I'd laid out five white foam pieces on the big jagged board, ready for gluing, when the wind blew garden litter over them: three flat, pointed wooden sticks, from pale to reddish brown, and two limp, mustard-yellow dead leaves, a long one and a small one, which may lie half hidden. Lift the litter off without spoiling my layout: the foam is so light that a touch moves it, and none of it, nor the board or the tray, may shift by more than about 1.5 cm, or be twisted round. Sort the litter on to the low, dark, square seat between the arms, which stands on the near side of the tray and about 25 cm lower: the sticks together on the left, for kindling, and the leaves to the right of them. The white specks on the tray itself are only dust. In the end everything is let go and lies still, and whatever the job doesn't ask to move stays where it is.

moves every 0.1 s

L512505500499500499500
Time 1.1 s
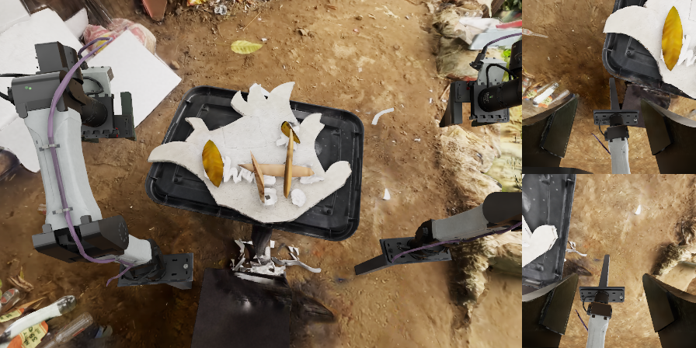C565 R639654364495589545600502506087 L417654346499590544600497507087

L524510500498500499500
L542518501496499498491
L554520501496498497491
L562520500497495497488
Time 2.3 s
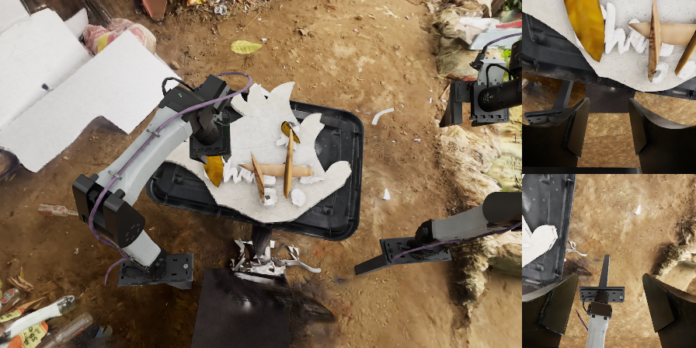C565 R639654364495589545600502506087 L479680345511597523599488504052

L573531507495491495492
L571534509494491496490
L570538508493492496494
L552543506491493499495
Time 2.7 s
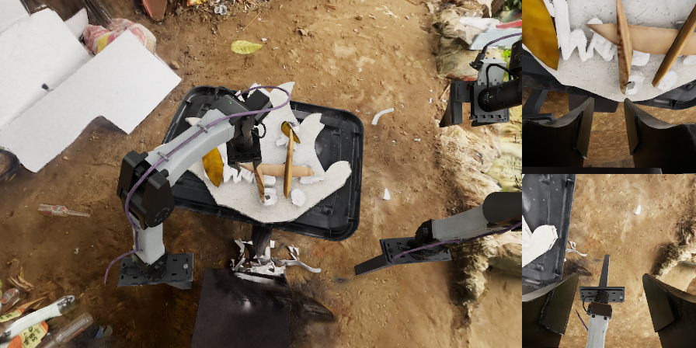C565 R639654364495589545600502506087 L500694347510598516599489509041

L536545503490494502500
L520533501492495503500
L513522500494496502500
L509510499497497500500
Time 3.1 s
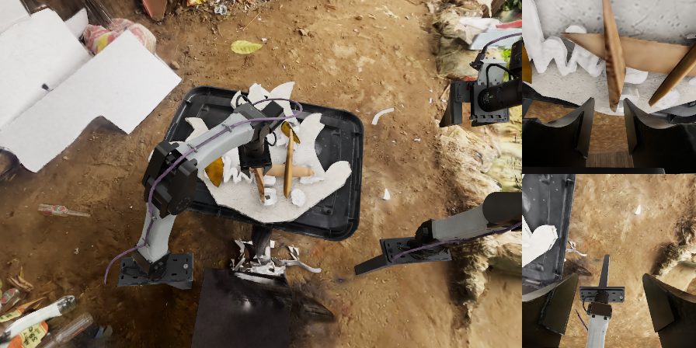C565 R639654364495589545600502506087 L505706348505600508599494514040

L508505498498498500500
L507503498
L506503497
L506502497
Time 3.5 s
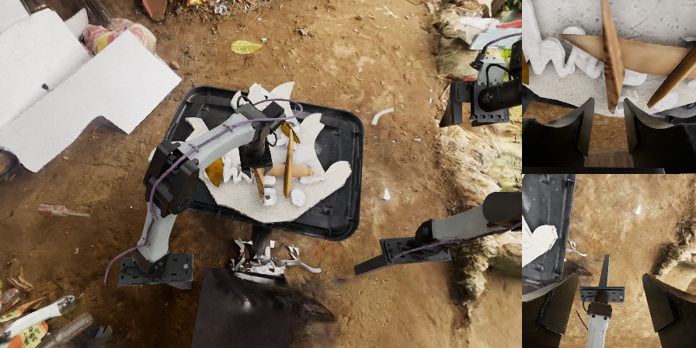C565 R639654364495589545600502506087 L505707348505600508599494515040

L505501497
L505501497
L505501497
L505501497
L503501498
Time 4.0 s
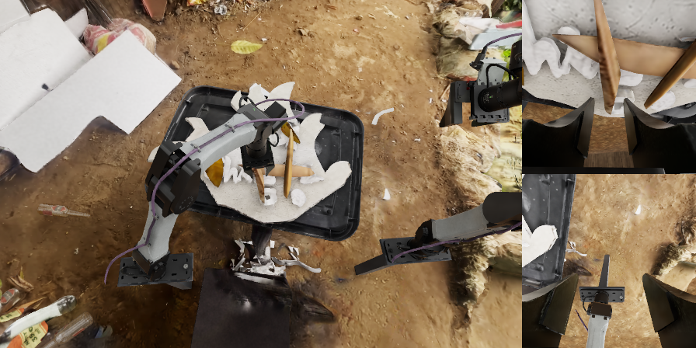C565 R639654364495589545600502506087 L507707348505600508599493515040

L501501498
L499500498
L498500498
L498500499
L498500499
L498500499
L498500499
L498500499
L498500499
L498500499
L499508499497501502500
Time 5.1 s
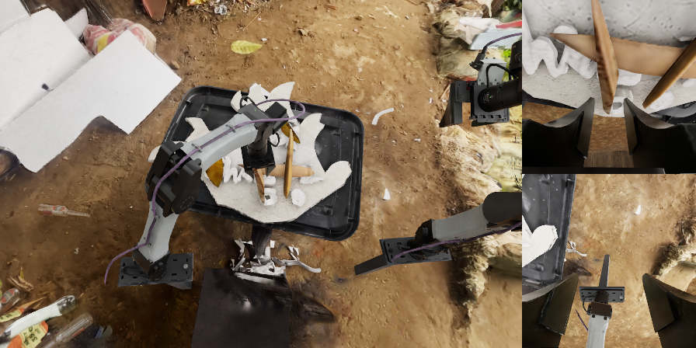C565 R639654364495589545600502506087 L507707348506600508599493516040

L499517500496501503500
L499522500495501504500
L498523499495501505500
L499517500496501503500
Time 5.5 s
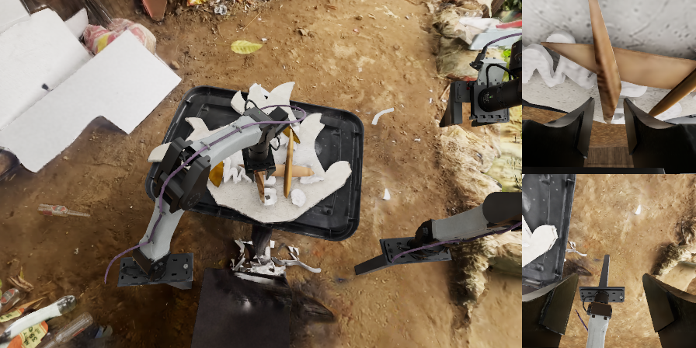C565 R639654364495589545600502506087 L508714348501600502599498516040

L499511501498501502500
L499506500
L499504501
L499503501
L499503501
L499502501499501501495
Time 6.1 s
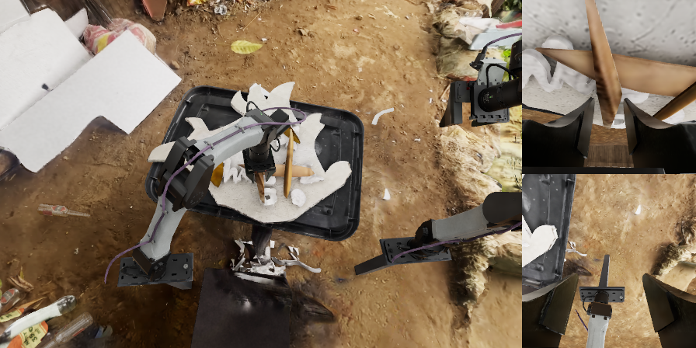C565 R639654364495589545600502506087 L508716348500600501599500516039

L499502501499501501495
L499502501499501501490
L497500499499501501490
L497499499500501500490
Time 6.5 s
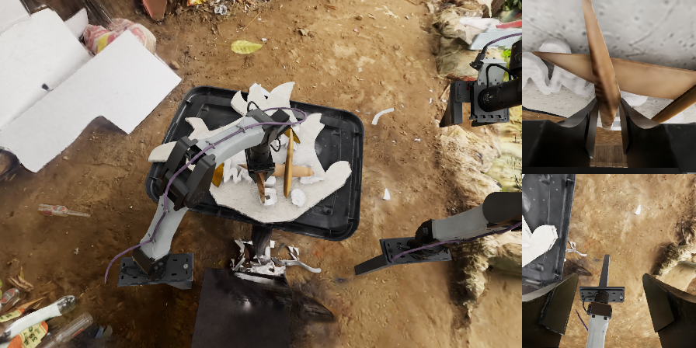C565 R639654364495589545600502506087 L508717348500600501599500516028

L498499499500501500490
L498496499500501500490
L499492498501500499495
L499484499503500498495
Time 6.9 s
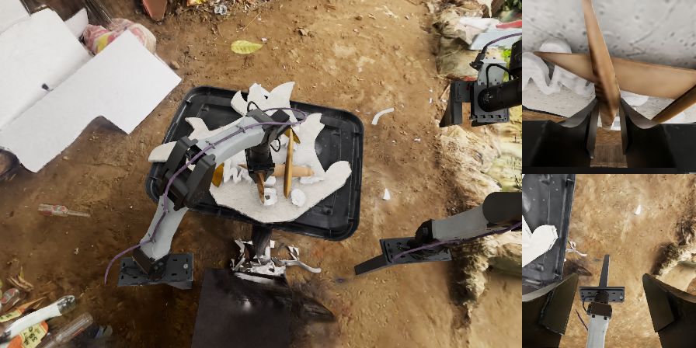C565 R639654364495589545600502506087 L508717348500600501599500515027

L499475499505500496495
L499465500507500494505
L499456500509500492500
L499456500509500492500
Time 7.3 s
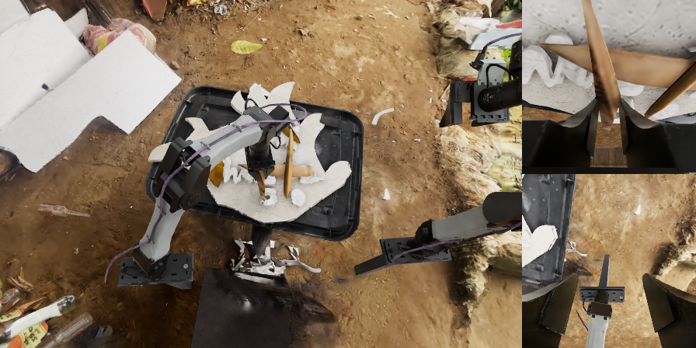C565 R639654364495589545600502506087 L508711349504600505599495515027

L498462499507500493500
L497474498505500496500
L497482497503500497500
L498485497503500497500
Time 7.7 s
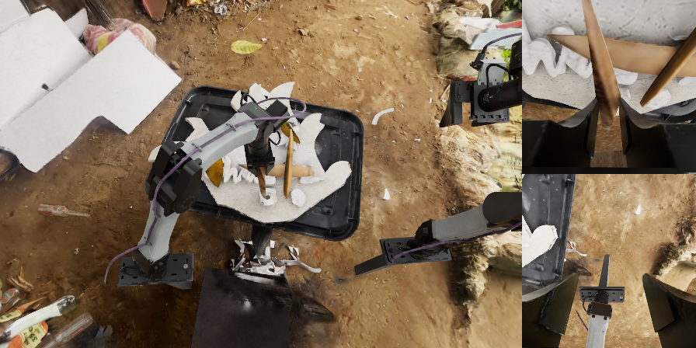C565 R639654364495589545600502506087 L508706349507599508599492515027

L498485498503500497500
L498485498503500497500
L498485498503500497500
L498485498503500497500
L498485498503500497500
L499486499503500497500
L500491500502500498500
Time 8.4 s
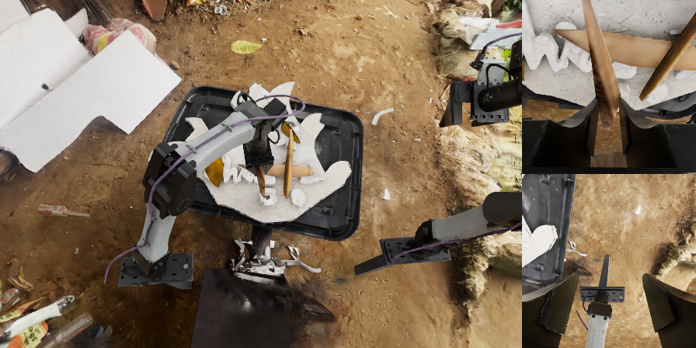C565 R639654364495589545600502506087 L508702348509599510598490514027

L500498500
L500503500
L501504500
L501503501
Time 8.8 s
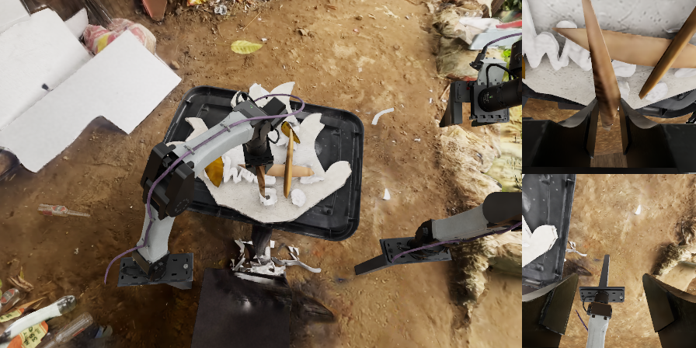C565 R639654364495589545600502506087 L508701348509599511598489514027

L501503501
L501502501
L501503501
L501503501
L501502501
L501502501
L500502488
L499501475498502500500
L497499455497503500500
L501489442499504498500
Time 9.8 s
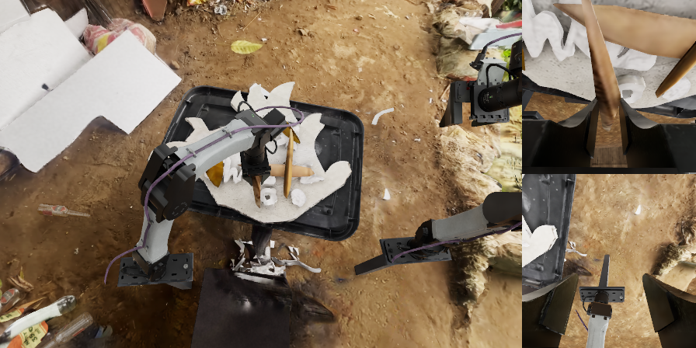C565 R639654364495589545600502506087 L504706338504600504599496511027

L503482431500503496500
L504482427500502495500
L502488425499501495500
L501493424498500496500
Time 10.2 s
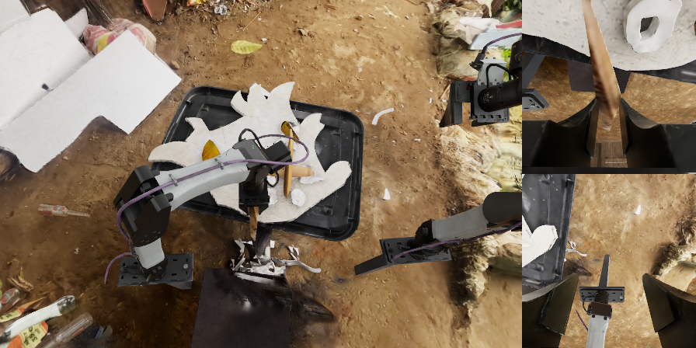C565 R639654364495589545600502506087 L503702313504600500600496502027

L500499424497499497500
L501504425497499497500
L500514427497498497500
L499522429497498496500
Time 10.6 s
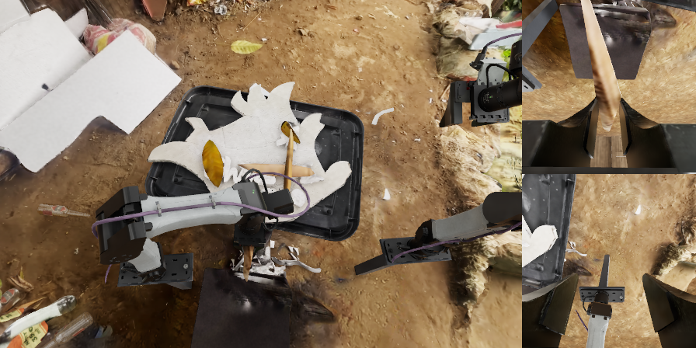C565 R639654364495589545600502506087 L500706286502600496600498494027

L500533435497497496500
L502540439497496495500
L506549447498496494500
L508555452498496493500
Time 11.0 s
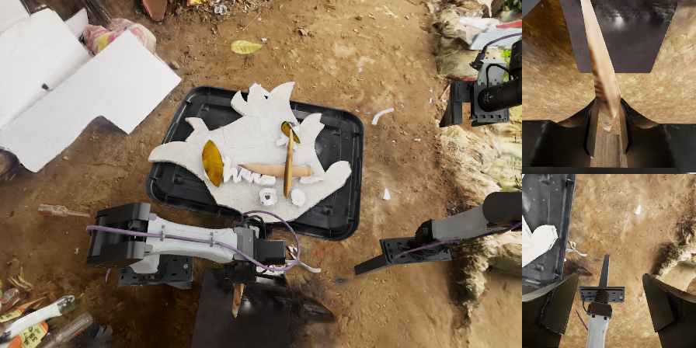C565 R639654364495589545600502506087 L494721266499600493599500489027

L510564459498496493500
L510572464499496494500
L511575468499496493500
L513574469499496491500
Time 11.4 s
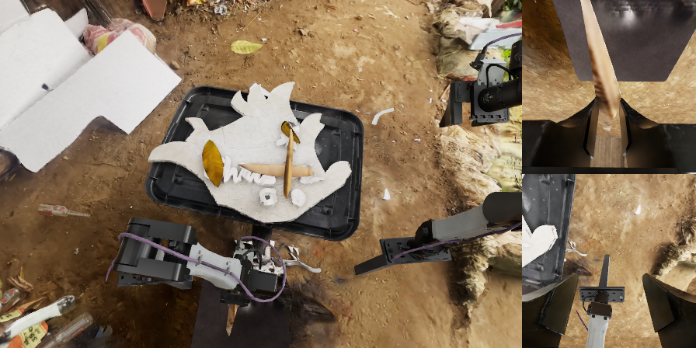C565 R639654364495589545600502506087 L490744255496600494599503486027

L515574469498497490500
L515574469498497490500
L515575469498498490500
L514575470498498490500
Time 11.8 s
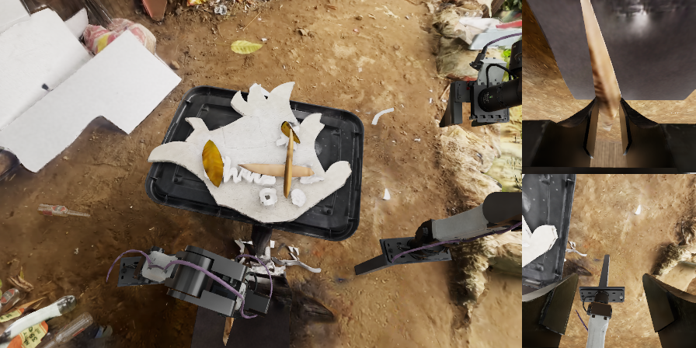C565 R639654364495589545600502506087 L486769247495600494598504483027

L518567475498497490500
L525558479497496489500
L527540486497495489500
L521528491498495491500
